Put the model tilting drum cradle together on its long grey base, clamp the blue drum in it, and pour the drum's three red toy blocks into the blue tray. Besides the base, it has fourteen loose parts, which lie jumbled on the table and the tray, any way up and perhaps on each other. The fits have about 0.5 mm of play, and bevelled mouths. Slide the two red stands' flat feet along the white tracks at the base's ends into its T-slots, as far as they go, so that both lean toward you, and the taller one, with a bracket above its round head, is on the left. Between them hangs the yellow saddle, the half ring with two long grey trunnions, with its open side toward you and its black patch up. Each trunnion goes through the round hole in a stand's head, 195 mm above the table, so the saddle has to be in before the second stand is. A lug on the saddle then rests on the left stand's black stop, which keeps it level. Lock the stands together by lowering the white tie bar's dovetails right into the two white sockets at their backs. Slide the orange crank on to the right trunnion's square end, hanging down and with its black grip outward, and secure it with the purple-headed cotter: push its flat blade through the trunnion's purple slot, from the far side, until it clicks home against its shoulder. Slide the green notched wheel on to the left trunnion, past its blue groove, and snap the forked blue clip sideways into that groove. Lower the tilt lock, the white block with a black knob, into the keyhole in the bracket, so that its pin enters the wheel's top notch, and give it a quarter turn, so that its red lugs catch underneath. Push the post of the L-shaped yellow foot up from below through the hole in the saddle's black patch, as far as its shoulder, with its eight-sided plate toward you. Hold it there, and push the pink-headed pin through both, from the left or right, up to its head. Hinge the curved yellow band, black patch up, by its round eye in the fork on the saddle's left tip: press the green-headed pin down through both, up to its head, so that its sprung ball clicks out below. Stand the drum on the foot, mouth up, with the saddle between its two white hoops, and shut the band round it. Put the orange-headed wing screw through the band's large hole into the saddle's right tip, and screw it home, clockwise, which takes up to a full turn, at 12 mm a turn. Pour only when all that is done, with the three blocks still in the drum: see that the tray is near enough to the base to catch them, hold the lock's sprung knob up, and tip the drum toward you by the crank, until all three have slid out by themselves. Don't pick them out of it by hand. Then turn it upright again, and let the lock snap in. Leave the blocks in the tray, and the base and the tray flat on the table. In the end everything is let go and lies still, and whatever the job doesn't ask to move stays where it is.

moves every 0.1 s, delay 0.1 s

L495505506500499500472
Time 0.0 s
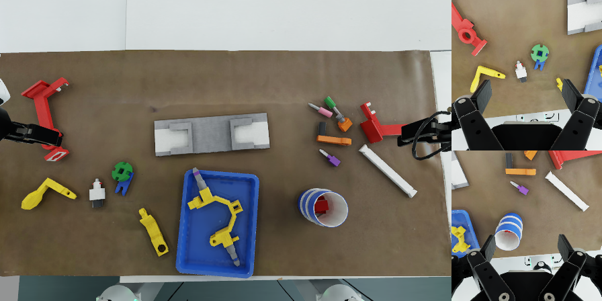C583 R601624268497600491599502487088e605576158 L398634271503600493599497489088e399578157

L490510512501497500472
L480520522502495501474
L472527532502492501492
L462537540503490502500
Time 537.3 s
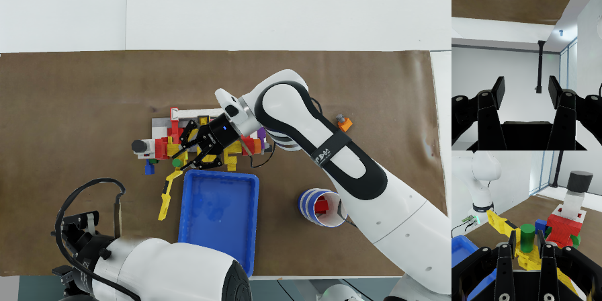C583 R471652260418523447445495583034e590606200 L427605220416554499509511401059e405576141

L434507496534474476500
L436516498532472475500
L438522500530471474500
L443530502527469473500
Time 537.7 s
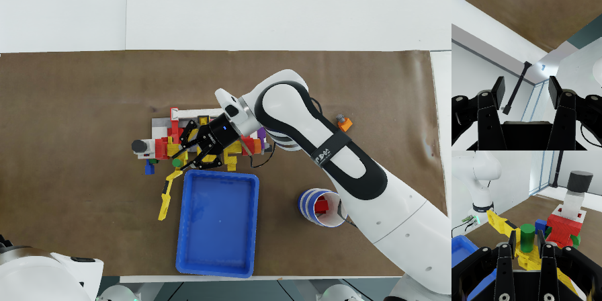C583 R471652260418523447445495583034e590606200 L406604219431573499542539418059e388576128

L448535503525468472500
L455542507521466472500
L461546511519466472500
L470548515515467473500
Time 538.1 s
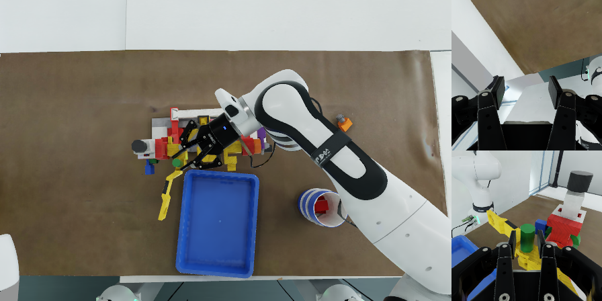C583 R471652260418523447445495583034e590606200 L390612221454589500577540451059e377580117

L478548517512469475500
L487543517508473477500
L493539516505476480500
L497532515503480483500
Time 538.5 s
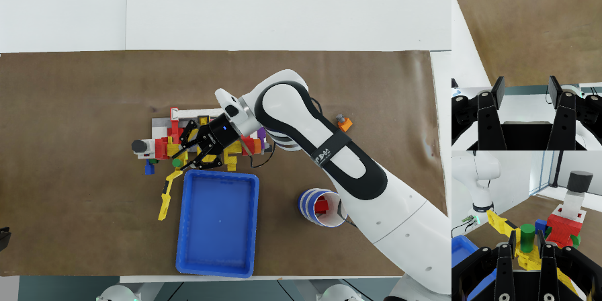C583 R471652260418523447445495583034e590606200 L382625225478597500596522484059e373583112

L500527514502483486500
L501521513502487489500
L501518513501489491500
L501514511500492493500
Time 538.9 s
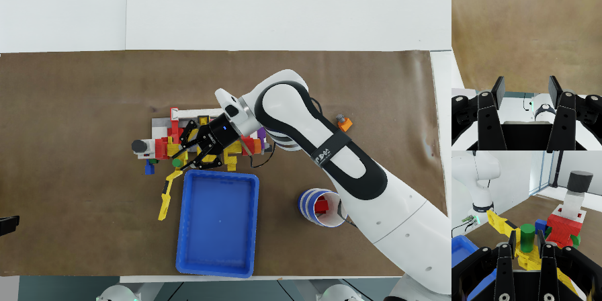C583 R471652260418523447445495583034e590606200 L381633228492600500600508501059e372584111

L500511510500494495500
L500509510500495496500
L500509510500496496500
L500507509500497497500
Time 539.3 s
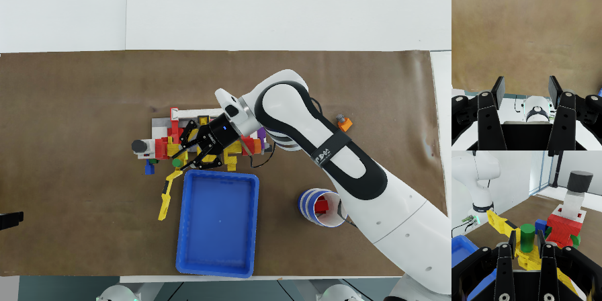C583 R471652260418523447445495583034e590606200 L381635229497600500600503508059e372584111

L500506508
L500505507
L500504507
L500504507
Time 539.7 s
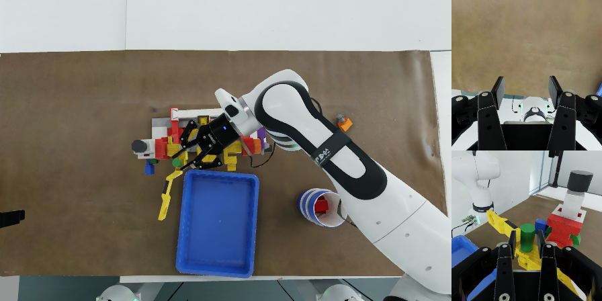C583 R471652260418523447445495583034e590606200 L381636230498600500600502509059e372583112

L499504506
L499502504
L499500502
hold
